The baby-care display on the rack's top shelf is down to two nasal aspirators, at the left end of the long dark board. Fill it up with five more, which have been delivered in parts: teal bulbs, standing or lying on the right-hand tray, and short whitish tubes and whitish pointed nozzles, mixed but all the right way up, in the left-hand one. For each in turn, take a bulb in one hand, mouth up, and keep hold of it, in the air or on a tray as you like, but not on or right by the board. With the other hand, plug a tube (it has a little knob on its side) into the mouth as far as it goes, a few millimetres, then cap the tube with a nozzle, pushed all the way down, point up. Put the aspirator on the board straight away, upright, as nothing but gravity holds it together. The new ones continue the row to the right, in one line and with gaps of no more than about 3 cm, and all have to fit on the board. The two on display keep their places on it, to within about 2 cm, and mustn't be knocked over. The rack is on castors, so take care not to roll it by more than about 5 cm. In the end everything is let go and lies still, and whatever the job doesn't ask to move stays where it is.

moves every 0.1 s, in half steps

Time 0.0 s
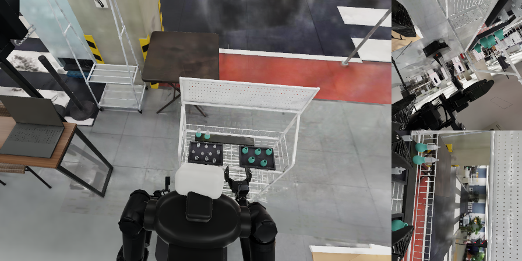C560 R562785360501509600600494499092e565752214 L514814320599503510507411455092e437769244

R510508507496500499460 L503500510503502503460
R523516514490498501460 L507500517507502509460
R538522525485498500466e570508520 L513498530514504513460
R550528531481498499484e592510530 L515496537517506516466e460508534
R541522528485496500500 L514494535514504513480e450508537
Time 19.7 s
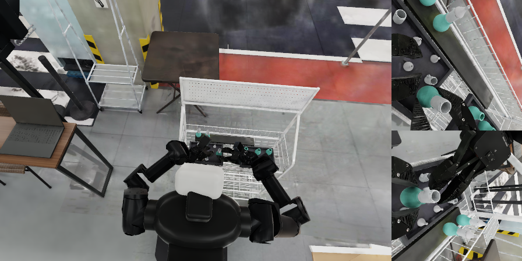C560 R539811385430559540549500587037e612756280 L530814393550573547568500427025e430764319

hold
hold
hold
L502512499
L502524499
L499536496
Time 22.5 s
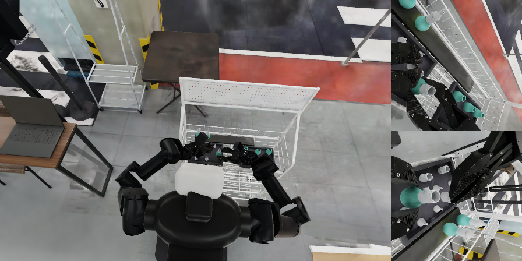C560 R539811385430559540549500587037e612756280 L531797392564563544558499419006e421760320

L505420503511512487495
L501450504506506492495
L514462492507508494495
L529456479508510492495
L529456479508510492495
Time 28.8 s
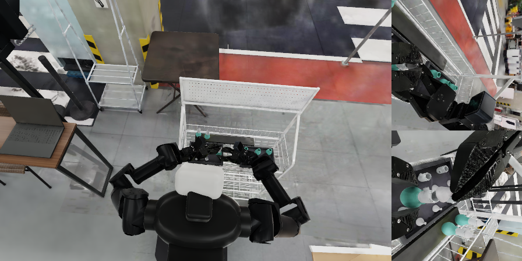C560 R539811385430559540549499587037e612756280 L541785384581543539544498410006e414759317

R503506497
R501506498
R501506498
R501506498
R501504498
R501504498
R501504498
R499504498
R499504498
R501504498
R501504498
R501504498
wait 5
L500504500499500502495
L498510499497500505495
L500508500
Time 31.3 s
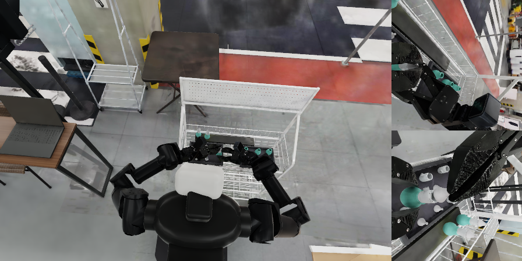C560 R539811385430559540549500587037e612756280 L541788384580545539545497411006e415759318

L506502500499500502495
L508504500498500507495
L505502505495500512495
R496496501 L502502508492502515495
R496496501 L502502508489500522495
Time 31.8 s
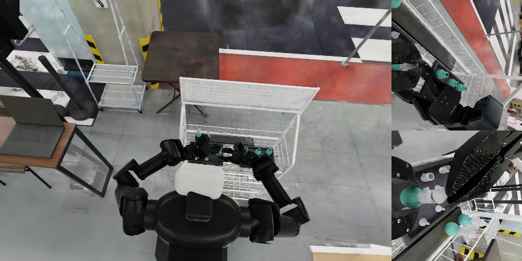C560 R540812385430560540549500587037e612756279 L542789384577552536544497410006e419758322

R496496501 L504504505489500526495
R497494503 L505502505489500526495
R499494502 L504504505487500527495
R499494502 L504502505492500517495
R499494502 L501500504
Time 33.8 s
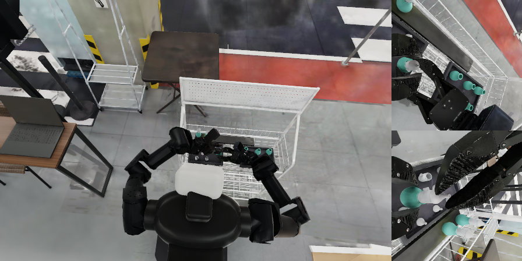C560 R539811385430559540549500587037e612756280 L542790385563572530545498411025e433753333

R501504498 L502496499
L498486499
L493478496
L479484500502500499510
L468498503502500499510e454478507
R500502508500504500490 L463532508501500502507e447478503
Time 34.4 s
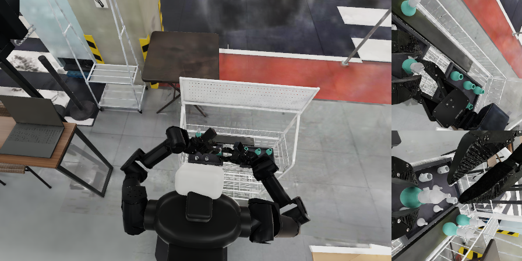C560 R539811385430559540549500587037e612757280 L539788384564571530545497411032e429752333

R499500519500508500490 L463556517502500506500
R499498519500506500490 L477550508
R501496539500514500490 L483538505501500504500
R500498560500524500490 L487532504
R497494569502528501490 L490522503
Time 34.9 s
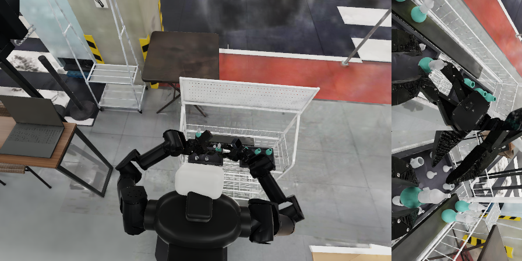C560 R539812395437559549561500579037e606760283 L532798388561572531545500411034e422750332

R498494575502530501490 L496510499
R499496554500522500490
R499494554500522500490
R503496570500530500490
R497494555501522502490
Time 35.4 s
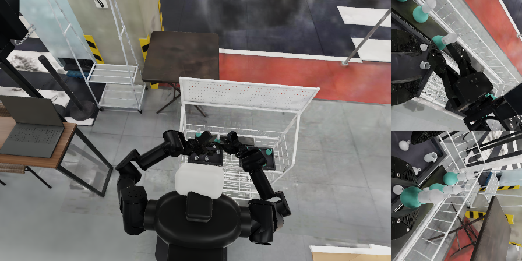C560 R538812410450559563578500562037e595766290 L532799388561573531545500411034e422751331

R500500550500520500490
R503506555500524500490
R494504552501520502490
R502502529500512500490
R500510515
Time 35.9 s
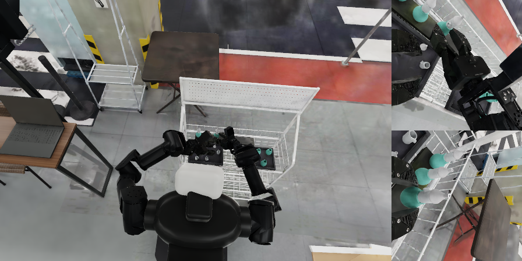C560 R538814421460559570587500550037e586769295 L532799388561573531545500411034e422751331

R499520513
R495522512
R494518510
R496512507
R497510505
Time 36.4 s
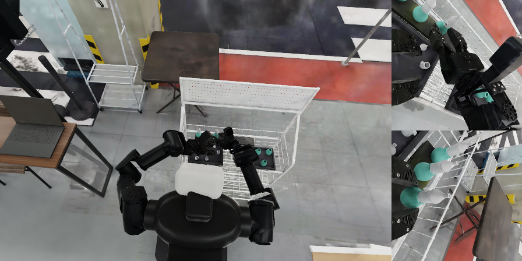C560 R538818423460559570587500549037e585769297 L532799388561573531545500411034e422751331

R497512503
R496508501
R496508501
R496508501
R498506499e509496504
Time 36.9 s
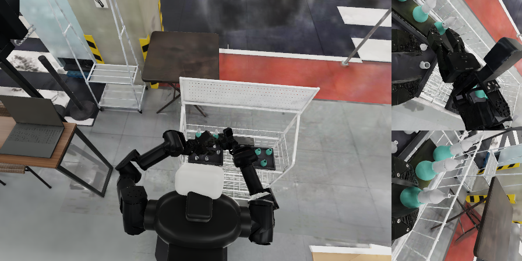C560 R538821423460559570587501549037e584769297 L532799388561573531545500411034e422751331

Re509496504
hold
hold
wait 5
R501500502500500500514
R501500502500500500513
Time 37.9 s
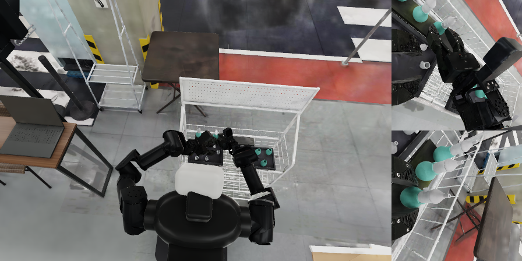C560 R538821423460559570587500549041e585768297 L532799388561573531545500411034e422751331

R500500500500500500511
R498500499500500500505
R504492491
R508484483
R522470469 L510490506
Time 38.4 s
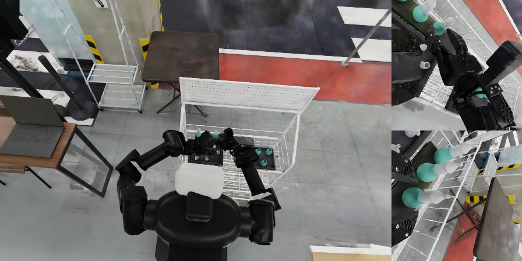C560 R539819421460559570587500550049e587768295 L532799388561573531545500411034e423751332

R532460458 L520478511
R524468468 L518478512
R531476470 L524496518
R546478464500502500500 L535516521
R562478462 L545520520
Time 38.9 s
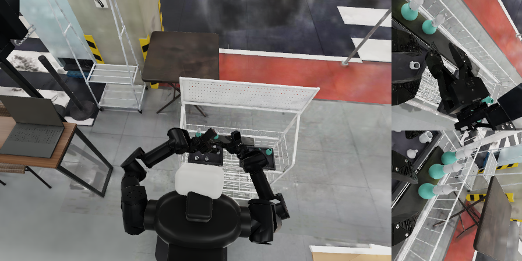C560 R549811412461559570587500549049e595767286 L539799391561573531545500411034e429750334

R535484476 L529512513
R539490477501502502500 L513528509
R549490467 L511548509
R566492463 L509566504
R539492477500502500500 L508546498
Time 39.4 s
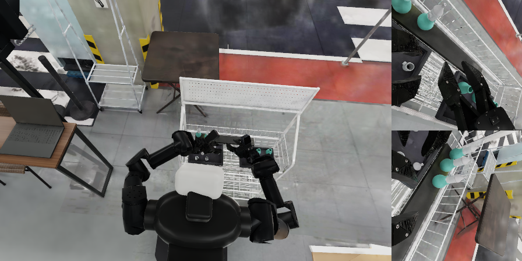C560 R561809405462559571588500548049e603764277 L543808394561572531545500411034e433751334

R541496476 L503530497
R551496469500502500500 L507520502
R569500464 L504526501
R539498475 L504518499
R541500476500502500500 L501508498
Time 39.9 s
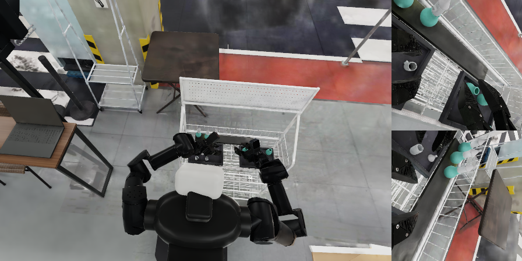C560 R573808398463559572588499547049e608761269 L544814394561573531545500411034e434753334

R551498469
R568502462498504501500
R545502475
R543502475 Le500490508
R553502468 Le498490509
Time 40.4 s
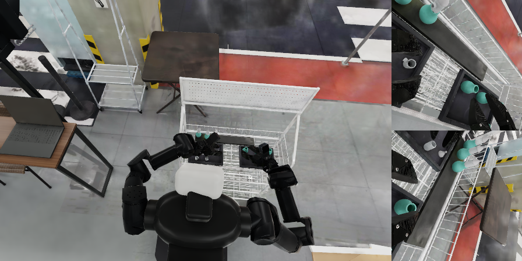C560 R583807392463559572589500546049e611757262 L545814393562572531545500411034e434752334

R568504462499504498500 L495500505
R543504475 L497498505
R543506475 L499498504
R555506468501502502500 L499498504
R570510462
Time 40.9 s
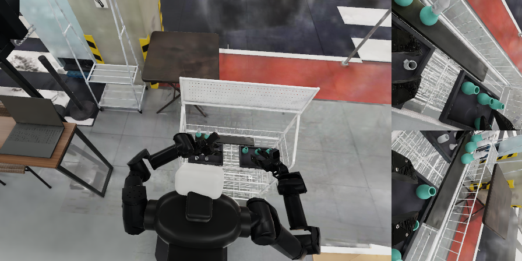C560 R599809384464558573590500544049e613753254 L544814393561573531545500411034e434752334

R544508473
R540508478
R538508479500502500500
R542510478
R532508481
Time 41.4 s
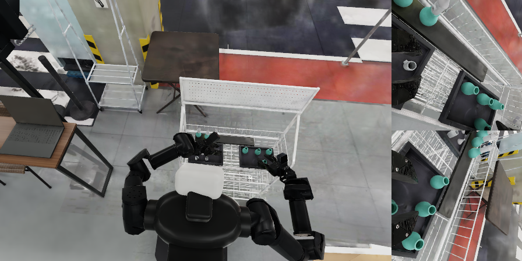C560 R608810378465558573590500543049e614751249 L544814394561573531545500411034e434751335

R527506484
R520506488
R516504491
R514504492 Le498490507
R516502491 Le498490509
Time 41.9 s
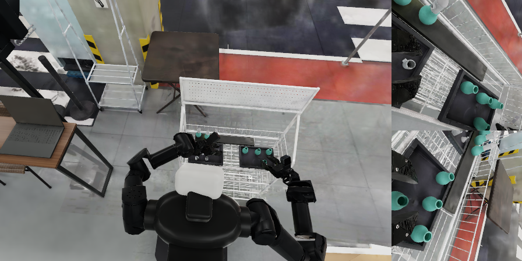C560 R612811376465558573590500543049e614750248 L545813393562573531545500411034e434751335

R516502489 L495502504
R516504489498502501500 L496502501
R512504492
R505502496
hold
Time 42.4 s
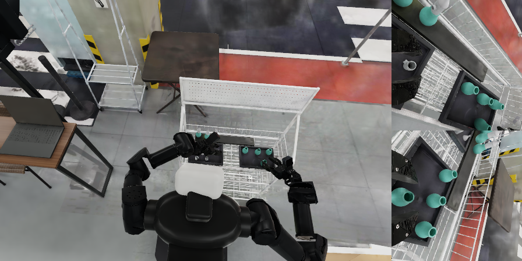C560 R615812375466559573591500542049e614750248 L544814394561573531545500411034e433750335

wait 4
R501516498 L500512500
R501532498 L500524500
R498550499 L499540498
R496556501 L501542496
R496542501 L500532494
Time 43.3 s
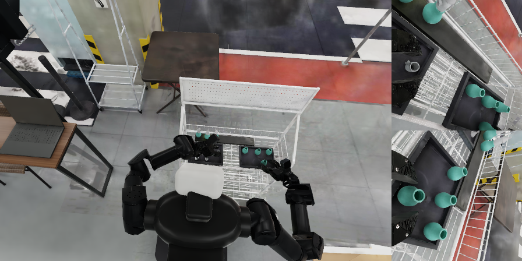C560 R615821374466559573591500542049e612752250 L544820394561572532545501411034e434752334

R498526501 L499522496
R498512501 L502510499
R498506501 L501506498
R496500501502500499460 L501502498498500501466
R496500501502500499460 L501502498498500501466
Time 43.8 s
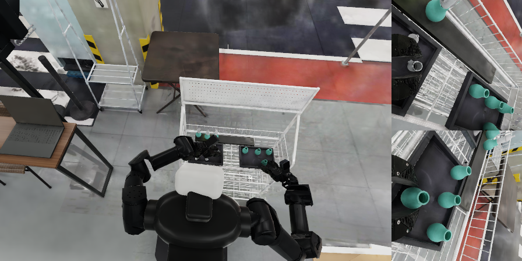C560 R615823374466559573591500542040e612754251 L544822394561573531545500411024e434752334

R498502501500500500460 L502500499500500500476
R498502501500500500463 L502500499500500500482
R498502499500500500463 L502500499500500500482
R498502499500500500463 L502500499500500500482
R499490504 L502488499
R499478511 L500476500
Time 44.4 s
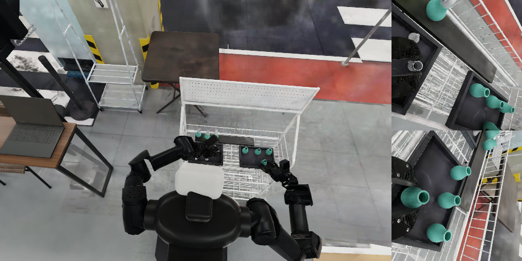C560 R615823375466559573591500542037e612753251 L544821393561573531545500411018e434752334

R492450517500494500490 L503444503503500495490
R485428519502490499490 L500424506506500492490
R459446518501486498490 L502418506507500488490
R434478510500484500490 L501422504506500486490
R421492508500482500490 L499426502508500485490
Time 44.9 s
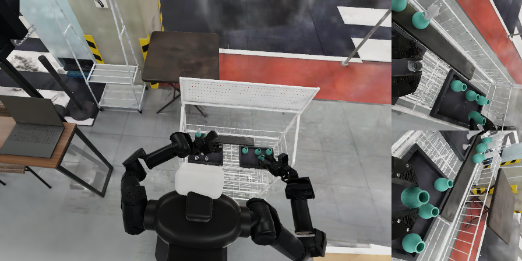C560 R608812378460559570587500549037e615750252 L545805394566567533545500411018e429750334

R450494506500488500490 L498454501506500492490
R450496508502488499490 L495460489504500493490
R436500508500486500490 L494448479505500488490
R422498510500482500490 L492440477506500486490
R450498508502488499490 L496462485504500493490
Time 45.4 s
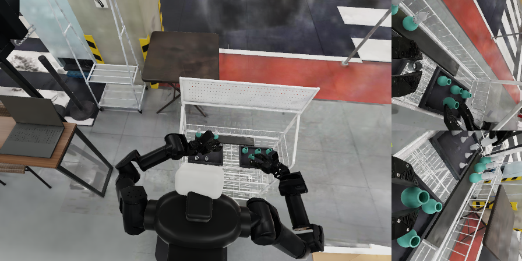C560 R592812380452559564580500560037e616751255 L544791390573558537545500411018e421750331

R448498506500488500490 L493488481503500495490e487516477
R433500506500486500490 L490502472502500493490e481522468
R422496510502482501490 L488512464500500494490
R450498506500488500490 L492508477
R448498506500488500490 L497510490501500498490
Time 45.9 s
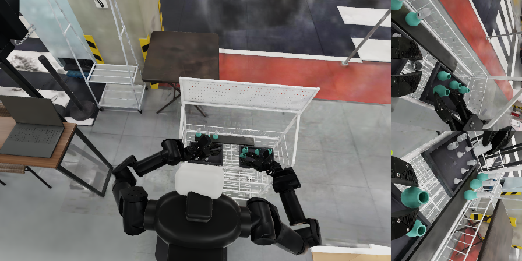C560 R577812381444559558572500569037e616752260 L542790385575553538545500411018e416753326

R436498508500486500490 L499514498
R421498508501484502490 L496522495
R448498506502488499490 L498516499
R447498504500488500490 L498508501
R433498506500486500490
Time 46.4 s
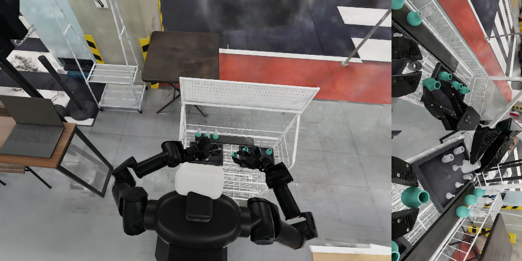C560 R565812382439560552565500576037e615754266 L542792385576553539545500411018e416754324

R421496508502482501490
R445498505501488502490
R456498506500492500490
R454500507500490500490
R450498506501488502490
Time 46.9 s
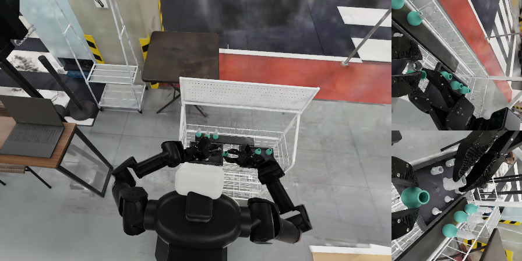C560 R549812384433559544555500583037e612757273 L541793385576553539545500411018e416754324

R462500505500492500490
R470500504502494499490
R478498502
R480498502500496500490
R482498503
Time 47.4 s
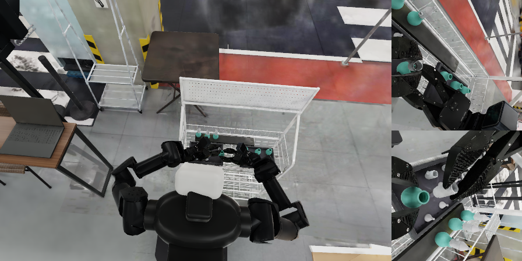C560 R544812384431559542552500585037e610758276 L541793385576553539545500411018e416754324

R480498504501496502490
R482498501500494500490
R482500501
R484498502
R490498501
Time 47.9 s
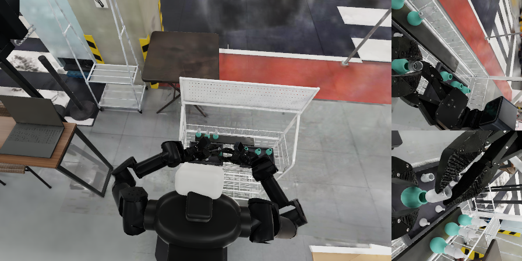C560 R540812385430560539549500587037e609759278 L541793385576553539545500411018e416754324

R497498503
R497498503
hold
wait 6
L501506502501500498490
L500512506505500496490
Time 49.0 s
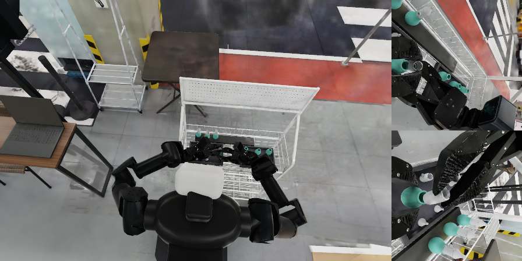C560 R539812385430559540549500587037e609759279 L542792385576551539545500411018e416754324

L499520502
L499518498
L500512500
L502510499
L499506498
